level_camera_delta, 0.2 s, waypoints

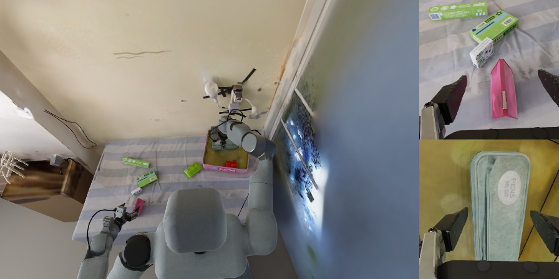R 65 1312 788, -2 98 20, -11 -20 97, 79. L -453 1256 350, 14 65 75, 98 1 -19, 82. Camera 1357, -1 85 53, 100 1 0

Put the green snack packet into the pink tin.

R503454501500501500503 L500500500500500500499
